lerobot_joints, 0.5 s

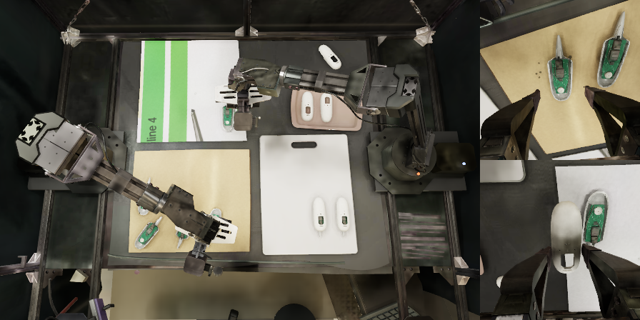R joints -19 33 -17 1 75 -109, 156 8 72, -1 -1 -100, -2 100 -1, 36. L joints -29 19 7 1 65 73, -196 96 66, 0 0 -100, 22 98 0, 55. Camera -218 16 986, 22 0 -98, 0 -100 0
{"right_j1.pos": -18.7, "right_j2.pos": 32.9, "right_j3.pos": -17.4, "right_j4.pos": 1.1, "right_j5.pos": 75.0, "right_j6.pos": -109.4, "right_grip.pos": 55, "left_j1.pos": -29.1, "left_j2.pos": 18.7, "left_j3.pos": 6.7, "left_j4.pos": 0.6, "left_j5.pos": 65.0, "left_j6.pos": 72.9, "left_grip.pos": 84}

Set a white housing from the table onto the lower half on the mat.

{"right_j1.pos": -18.5, "right_j2.pos": 33.7, "right_j3.pos": -19.2, "right_j4.pos": 1.4, "right_j5.pos": 75.3, "right_j6.pos": -108.8, "right_grip.pos": 47, "left_j1.pos": -29.1, "left_j2.pos": 18.7, "left_j3.pos": 6.7, "left_j4.pos": 0.6, "left_j5.pos": 65.0, "left_j6.pos": 72.9, "left_grip.pos": 85}
